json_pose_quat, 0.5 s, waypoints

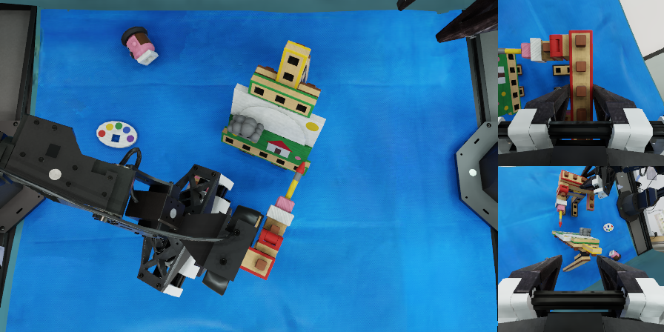R 75 -167 402, -35 54 -76, 35 83 44, 52. L -130 52 177, -19 -43 -88, -91 42 -1, 31. Camera -163 15 770, 23 -1 -97, 0 -100 1
{"right": {"position": [0.075, -0.167, 0.402], "rotation": [0.221, -0.123, -0.931, -0.263], "gripper": 0.052}, "left": {"position": [-0.130, 0.052, 0.177], "rotation": [0.202, 0.521, -0.818, 0.134], "gripper": 0.031}}

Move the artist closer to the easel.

{"right": {"rotation": [0.221, -0.124, -0.931, -0.263]}, "left": {"position": [-0.128, 0.050, 0.170], "rotation": [0.218, 0.518, -0.816, 0.138], "gripper": 0.000}}
